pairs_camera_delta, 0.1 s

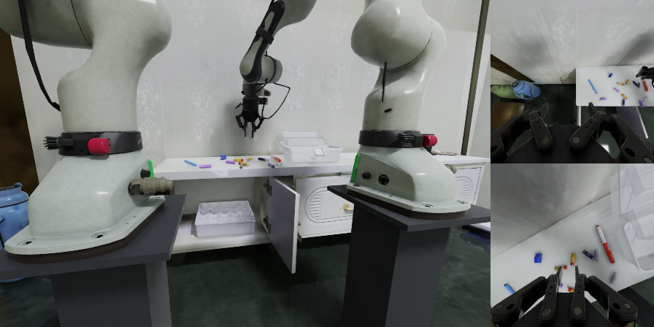R 19 -139 949, -4 93 35, 97 12 -22, 30. L -380 -348 638, -10 77 63, 98 -4 20, 88. Camera 498, 0 -98 -19

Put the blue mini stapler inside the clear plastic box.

R: position x=-89 y=+30 z=+34 rotation rx=-0.6 ry=+6.4 rz=-2.0 grip=-1
